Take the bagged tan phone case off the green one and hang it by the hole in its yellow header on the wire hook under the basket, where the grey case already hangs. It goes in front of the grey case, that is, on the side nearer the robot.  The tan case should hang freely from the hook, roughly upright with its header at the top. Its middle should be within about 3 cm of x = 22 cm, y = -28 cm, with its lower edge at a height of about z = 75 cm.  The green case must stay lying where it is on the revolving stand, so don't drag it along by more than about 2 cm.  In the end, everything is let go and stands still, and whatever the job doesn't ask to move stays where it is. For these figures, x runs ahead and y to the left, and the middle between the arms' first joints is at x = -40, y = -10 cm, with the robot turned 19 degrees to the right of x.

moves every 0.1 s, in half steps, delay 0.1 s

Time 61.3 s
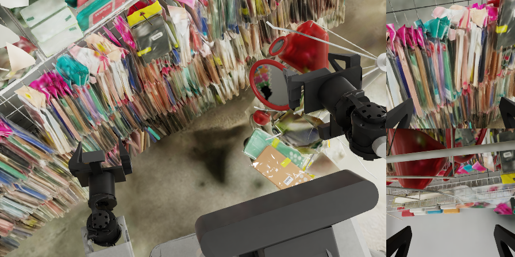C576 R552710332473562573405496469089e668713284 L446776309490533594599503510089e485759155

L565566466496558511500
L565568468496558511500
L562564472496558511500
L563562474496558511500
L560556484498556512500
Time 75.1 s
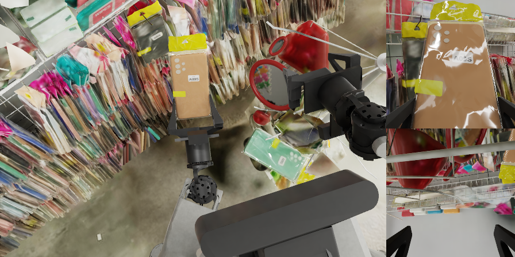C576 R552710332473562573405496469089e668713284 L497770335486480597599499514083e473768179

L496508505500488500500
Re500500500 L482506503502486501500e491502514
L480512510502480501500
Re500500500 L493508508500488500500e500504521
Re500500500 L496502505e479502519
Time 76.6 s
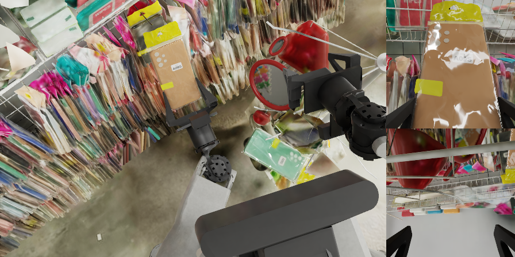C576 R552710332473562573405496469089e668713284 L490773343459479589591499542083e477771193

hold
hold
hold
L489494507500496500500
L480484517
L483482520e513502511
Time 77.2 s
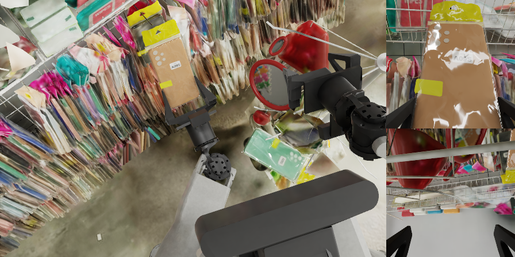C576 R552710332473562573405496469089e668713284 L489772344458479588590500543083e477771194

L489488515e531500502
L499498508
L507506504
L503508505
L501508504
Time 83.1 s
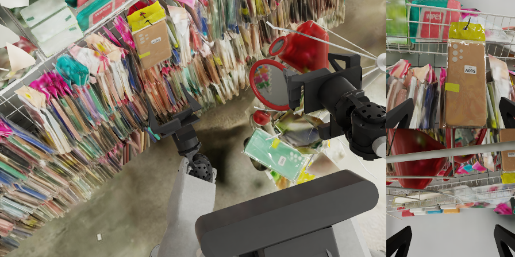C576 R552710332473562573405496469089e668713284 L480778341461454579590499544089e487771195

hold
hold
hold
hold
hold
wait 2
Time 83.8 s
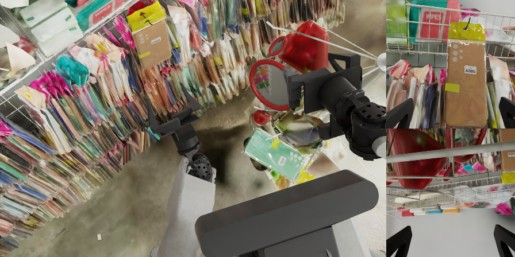C576 R552710332473562573405496469089e668713284 L480778341461454579590499544089e486771196

hold
hold
hold
hold
hold
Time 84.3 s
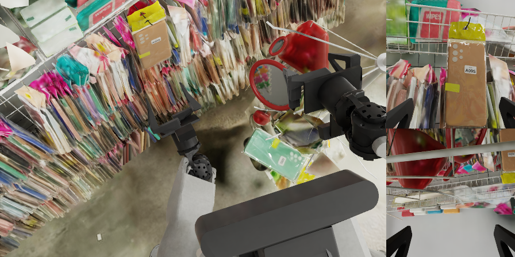C576 R552710332473562573405496469089e668713284 L480778341461454579590499544089e486771196

hold
hold
hold
hold
hold
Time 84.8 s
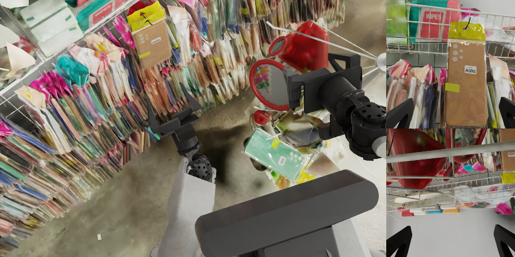C576 R552710332473562573405496469089e668713284 L480778341461454579590499544089e486771196

done
